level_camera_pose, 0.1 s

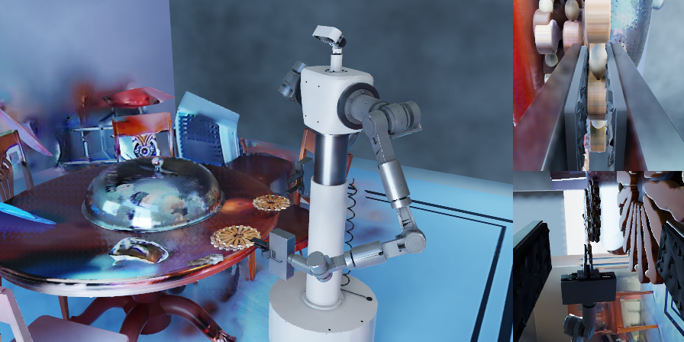R 155 830 2056, -64 13 -75, 9 99 10, 47. L -5 855 1569, -72 0 69, 0 -100 0, 6. Camera 882, 0 34 94, 100 0 0
R539707764436513425509599510047 L499714642428500569500400500006

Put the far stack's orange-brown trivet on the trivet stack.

R538709764436511424507599508046 L499714642428500569500400500026
